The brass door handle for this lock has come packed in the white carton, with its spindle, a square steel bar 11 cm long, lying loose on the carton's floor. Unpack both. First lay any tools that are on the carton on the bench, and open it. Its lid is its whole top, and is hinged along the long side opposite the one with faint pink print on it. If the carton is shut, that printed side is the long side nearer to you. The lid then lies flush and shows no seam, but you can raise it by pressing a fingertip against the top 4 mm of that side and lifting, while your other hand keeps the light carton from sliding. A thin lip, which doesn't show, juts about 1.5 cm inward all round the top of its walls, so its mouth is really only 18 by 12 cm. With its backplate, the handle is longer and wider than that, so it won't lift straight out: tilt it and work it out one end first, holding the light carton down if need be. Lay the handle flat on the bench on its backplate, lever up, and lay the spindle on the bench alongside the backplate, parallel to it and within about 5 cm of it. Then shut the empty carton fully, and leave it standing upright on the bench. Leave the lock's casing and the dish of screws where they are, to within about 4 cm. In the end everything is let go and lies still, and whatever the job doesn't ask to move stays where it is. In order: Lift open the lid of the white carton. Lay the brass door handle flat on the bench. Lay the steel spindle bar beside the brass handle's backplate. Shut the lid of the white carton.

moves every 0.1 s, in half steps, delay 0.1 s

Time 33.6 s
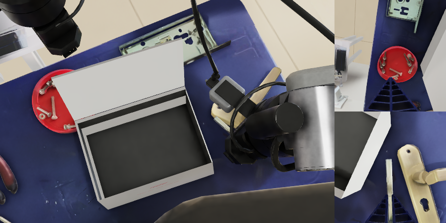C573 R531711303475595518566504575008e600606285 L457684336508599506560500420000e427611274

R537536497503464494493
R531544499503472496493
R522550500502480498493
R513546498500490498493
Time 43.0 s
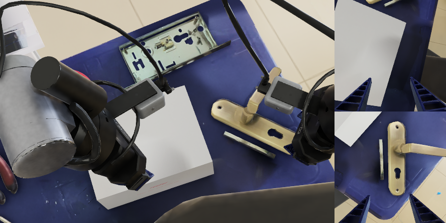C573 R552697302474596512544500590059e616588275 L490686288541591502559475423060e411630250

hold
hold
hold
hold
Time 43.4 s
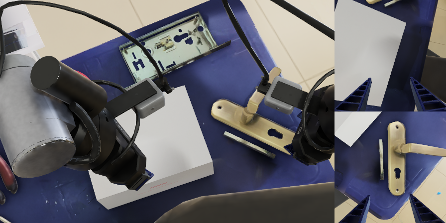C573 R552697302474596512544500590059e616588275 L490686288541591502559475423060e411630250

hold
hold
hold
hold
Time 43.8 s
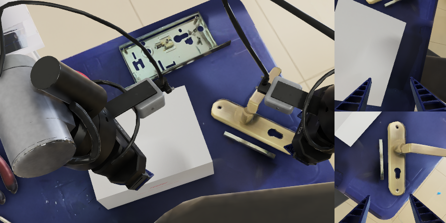C573 R552697302474596512544500590059e616588275 L490686288541591502559475423060e411630250

done
